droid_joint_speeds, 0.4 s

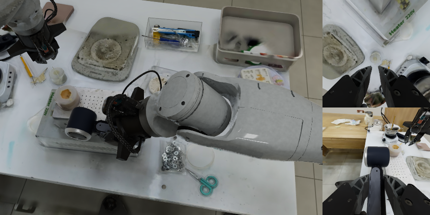R joints -6 -60 0 -115 77 43 6, 316 153 192, 5 70 -71, 100 -3 4, 28. L joints 148 69 -89 -63 -31 -39 -35, 527 392 118, 9 9 -99, -71 70 0, 15. Camera 89 -2 770, 46 8 -89, 17 -99 0

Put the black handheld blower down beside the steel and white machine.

[0.13, -0.02, -0.15, -0.03, 0.12, -0.12, -0.10, 1.00, 0.00, 0.00, 0.00, 0.00, 0.00, 0.00, 0.00, 0.80]
